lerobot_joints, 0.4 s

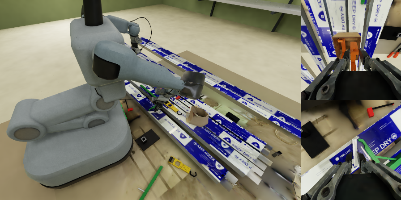R joints 5 69 -88 80 -3 14 -50, 293 -14 107, -32 19 -93, 33 94 7, 16. L joints 60 -3 -8 -95 5 23 73, 325 549 295, -4 11 -99, -96 -27 1, 26. Camera -43 -671 973, 29 64 -71, 91 -41 0
{"right_j1.pos": 4.7, "right_j2.pos": 69.1, "right_j3.pos": -88.2, "right_j4.pos": 80.1, "right_j5.pos": -2.7, "right_j6.pos": 13.6, "right_j7.pos": -49.9, "right_grip.pos": 16, "left_j1.pos": 59.7, "left_j2.pos": -3.3, "left_j3.pos": -8.1, "left_j4.pos": -95.0, "left_j5.pos": 4.9, "left_j6.pos": 23.3, "left_j7.pos": 72.7, "left_grip.pos": 26}

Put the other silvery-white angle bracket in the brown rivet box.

{"right_j1.pos": 3.7, "right_j2.pos": 69.6, "right_j3.pos": -88.5, "right_j4.pos": 79.1, "right_j5.pos": -3.2, "right_j6.pos": 13.6, "right_j7.pos": -49.1, "right_grip.pos": 0, "left_j1.pos": 59.9, "left_j2.pos": 1.7, "left_j3.pos": -9.1, "left_j4.pos": -97.1, "left_j5.pos": 0.7, "left_j6.pos": 23.3, "left_j7.pos": 73.0, "left_grip.pos": 9}
